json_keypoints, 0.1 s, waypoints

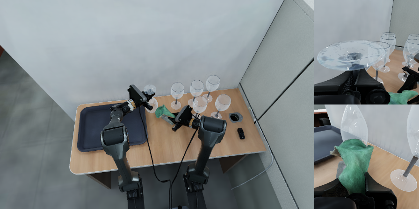R 359 -91 63, 60 69 -40, 75 -66 -2, 29. L 443 10 198, 54 -82 -18, -84 -54 0, 6. Camera -173 26 1047, 54 -4 -84, -11 -99 -3
{"right": {"points": [286.6, -174.3, 111.7, 340.3, -75.1, 63.8, 377.3, -107.9, 62.9]}, "left": {"points": [378.9, 108.7, 220.3, 432.3, 2.7, 198.3, 454.2, 16.9, 198.4]}}

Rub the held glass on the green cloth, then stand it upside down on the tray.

{"right": {"points": [290.4, -176.0, 113.3, 356.5, -88.1, 64.2, 371.2, -101.6, 64.0]}, "left": {"points": [377.8, 108.1, 219.8, 434.3, 4.1, 197.9, 451.0, 15.1, 197.8]}}
